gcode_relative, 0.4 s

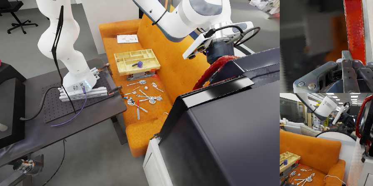R 412 -594 725, -36 -79 -49, 22 44 -87, 0. Camera 78 -663 1038, 27 52 -81, 89 -46 0

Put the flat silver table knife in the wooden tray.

G91 G1 X-3.7 Y-10.5 Z0.1
